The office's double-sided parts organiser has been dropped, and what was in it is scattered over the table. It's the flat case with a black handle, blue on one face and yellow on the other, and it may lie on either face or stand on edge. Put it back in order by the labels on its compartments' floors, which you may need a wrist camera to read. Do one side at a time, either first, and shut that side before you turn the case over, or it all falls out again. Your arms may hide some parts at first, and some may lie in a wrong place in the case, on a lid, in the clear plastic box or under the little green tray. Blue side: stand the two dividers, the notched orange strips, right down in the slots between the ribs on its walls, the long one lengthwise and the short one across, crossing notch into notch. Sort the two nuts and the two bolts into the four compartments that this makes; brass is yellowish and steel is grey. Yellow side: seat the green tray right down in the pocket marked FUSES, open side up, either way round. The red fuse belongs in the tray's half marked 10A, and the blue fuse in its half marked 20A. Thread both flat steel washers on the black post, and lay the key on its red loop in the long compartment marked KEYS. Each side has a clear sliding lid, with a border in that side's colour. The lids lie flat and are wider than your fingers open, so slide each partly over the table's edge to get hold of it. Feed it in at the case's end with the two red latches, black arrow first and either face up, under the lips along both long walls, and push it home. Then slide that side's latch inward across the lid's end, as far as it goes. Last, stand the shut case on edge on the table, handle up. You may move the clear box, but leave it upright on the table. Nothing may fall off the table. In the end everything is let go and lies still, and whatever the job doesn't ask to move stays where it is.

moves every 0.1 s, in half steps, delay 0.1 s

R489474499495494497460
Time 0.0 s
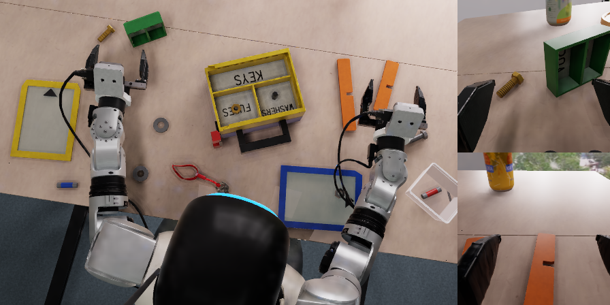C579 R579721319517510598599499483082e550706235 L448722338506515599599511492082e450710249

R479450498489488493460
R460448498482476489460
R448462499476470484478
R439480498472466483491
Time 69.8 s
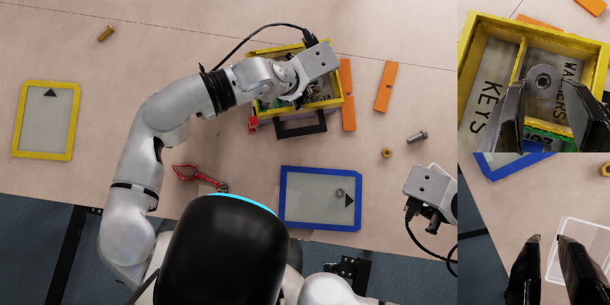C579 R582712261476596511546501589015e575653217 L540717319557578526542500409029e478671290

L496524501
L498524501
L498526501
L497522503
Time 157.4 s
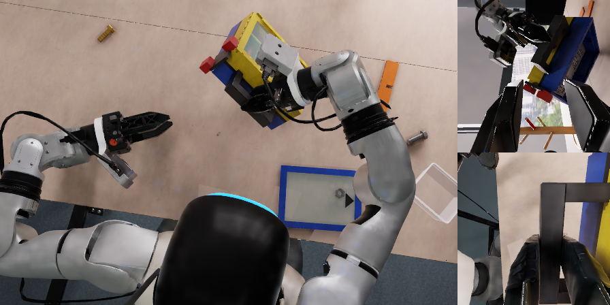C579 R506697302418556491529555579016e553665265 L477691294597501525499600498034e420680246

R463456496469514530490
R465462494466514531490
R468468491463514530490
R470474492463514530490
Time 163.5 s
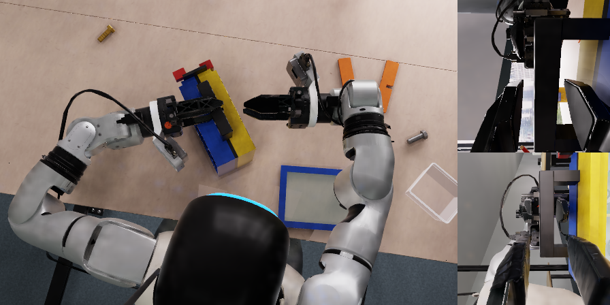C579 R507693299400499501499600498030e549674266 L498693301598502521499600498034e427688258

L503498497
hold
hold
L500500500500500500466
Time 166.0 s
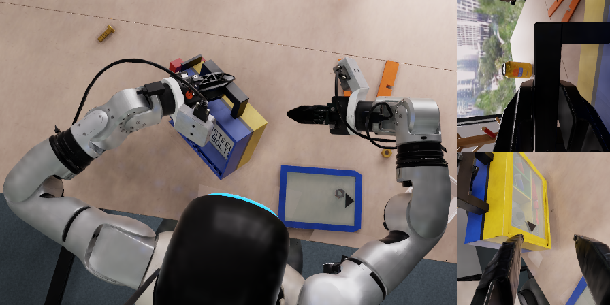C579 R530704300417552519555580525044e566671253 L502691311585538536477589460016e428680267

R551526501512512463500e522488470 L499522532467474521490
R554526500511512461500e522488470 L497524530467474521490
R554528498509514462500 L494526529467472521490
R548526500509512462500 L490526530468472520490
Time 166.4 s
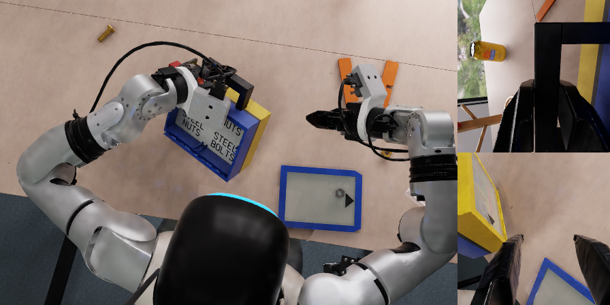C579 R540709300433569528575562525044e570669249 L503695315574557537473574439016e433680274

R551524501509514462500 L486528531468470520490
R551518503511514461500 L486528531469470522490
R552518505511514461500 L488528531468470520490
R550516506511514461500 L488530529468470520490
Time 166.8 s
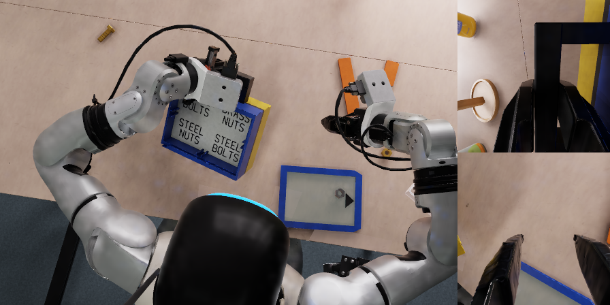C579 R549715299455582535589540522044e572669245 L502701318560573533476556421016e439678280

R550516506509514460500 L490532528468470520490
R552514505509516460500 L490530528470470519490
R552514505509516460500 L492532528470468519490
R552514505509516460500 L494534527470466519490
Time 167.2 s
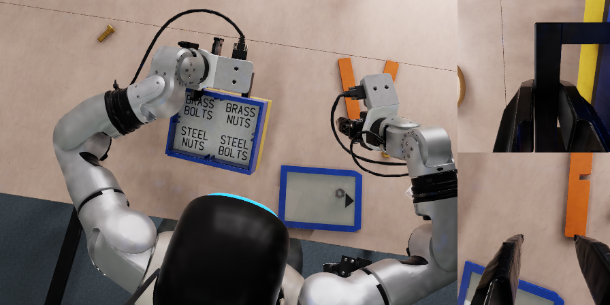C579 R557718300479589541597515516044e573670243 L501707320547585524484535408016e447677285

R535508504507510475500 L499536525472466519490
R518502503505506488500 L501536525474466518490
R506500500 L503538522474466518490
R506500500 L504538520474466516490
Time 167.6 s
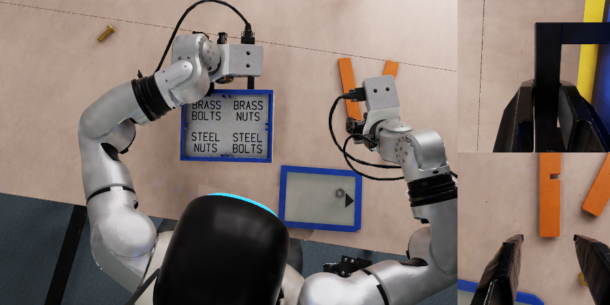C579 R562720301494589545599501512044e573671242 L502716323534593514500515401016e456677288

L501520516485476511490
L501516516486478510490
L503514516486480510490
L508516514486480510490
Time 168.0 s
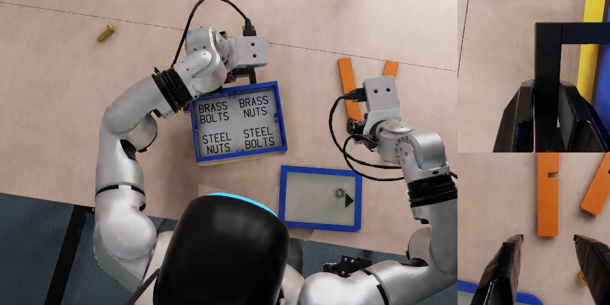C579 R562720301494589545599501512044e573671242 L502722324525597506515502401016e464677290

L502506514492488509490
Re499510498 L500494513499494504490
Re499510498 L501486510
L504490507
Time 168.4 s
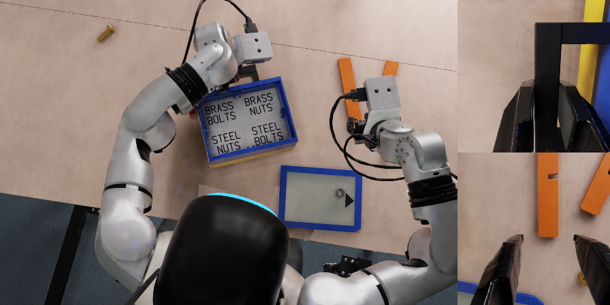C579 R562720301494589545599501511044e573671242 L503726325522598502523497403016e470677290

L504496507
L503500510
L507502508
L507502508
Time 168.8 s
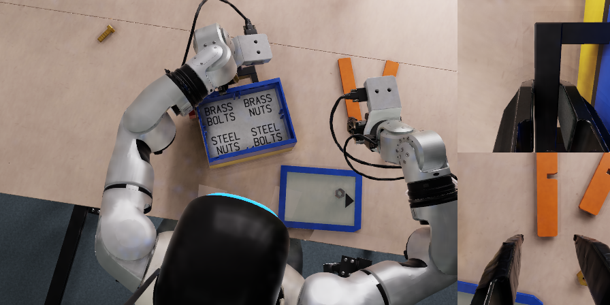C579 R562720301494589545599501511044e573672242 L502728325521598502523497403016e470678289

L506502506
L504500507
L502498506
L503496503
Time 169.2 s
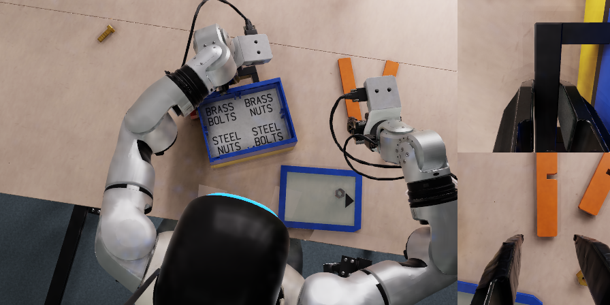C579 R562720301494589545599501511044e573672242 L503729325523597502523496403016e471678289

L503496503
L503496503
L503496503
L501496504
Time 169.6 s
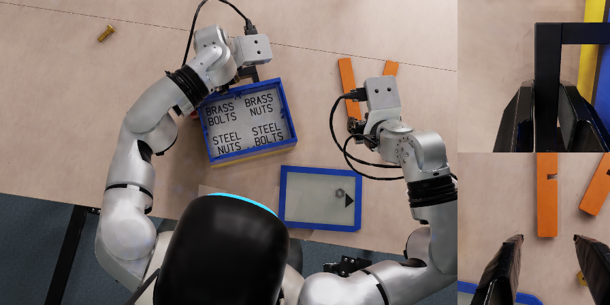C579 R562720301494589545599501511044e573672242 L503729325523597502523497403016e471678289

L501498504
hold
hold
hold
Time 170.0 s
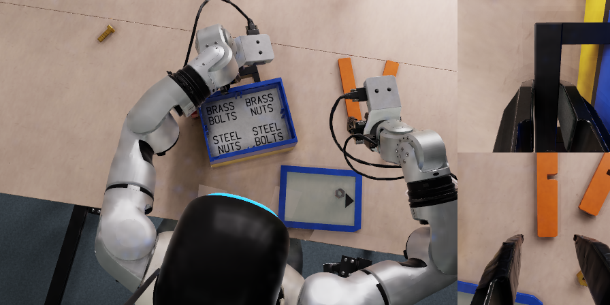C579 R562720301494589545599501511044e573672242 L503728325522598503522498402016e472678289

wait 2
R502520506
R503538511
R505536511
R509536508500498500500
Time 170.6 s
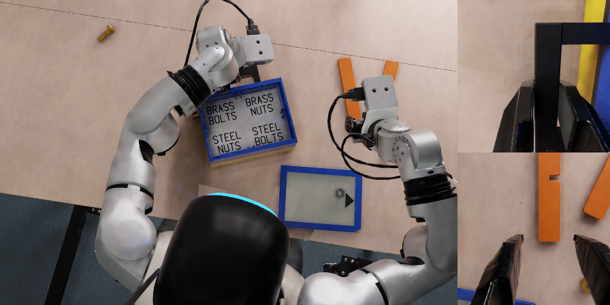C579 R562723302494589545599501512044e572674243 L503728325522598503521498402016e472678289

R506532506
R504534507
R504526505
R505522503
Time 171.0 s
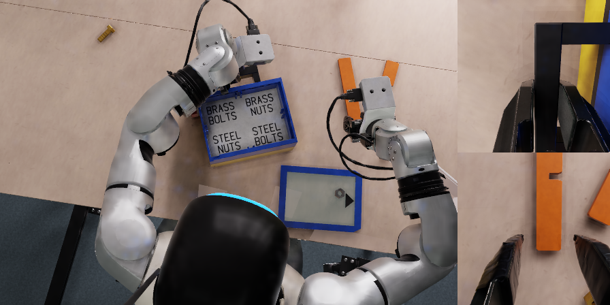C579 R562728304493589546599502512044e571676244 L503728325522598503521498402016e472678289

R502520501
R502520501
R501520502
R502520501
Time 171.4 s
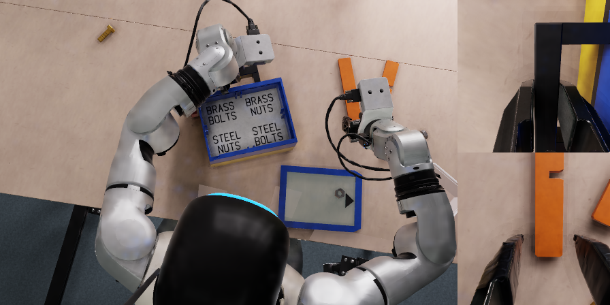C579 R563731304493589546599501512044e570677245 L503728325522598503521498402016e472678289

R501516502
R502510501
R502506499
R501504498
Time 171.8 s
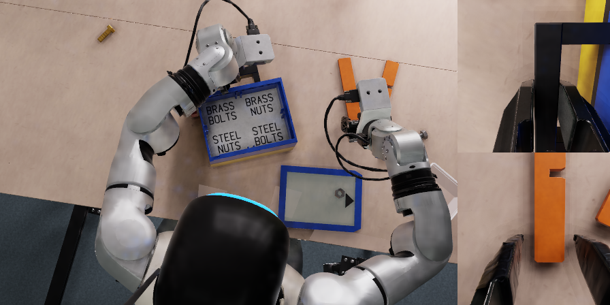C579 R563733305493589546599501512044e570678245 L503728325522598503521498402016e472678289

hold
hold
R499502498499500498460
R500500500499500498460
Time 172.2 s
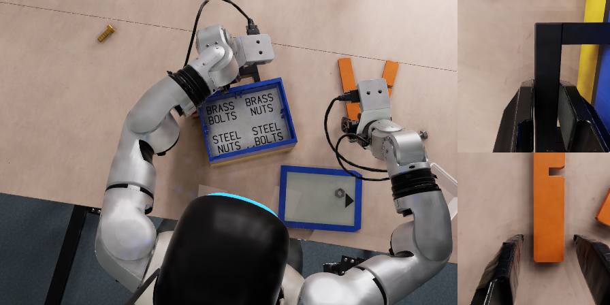C579 R563733305493589546599501512031e570678245 L503728325522598503521498402016e472678289

R499500498500500500470
R499500498500500500476
R500500500500500500476
R502500499500500500476
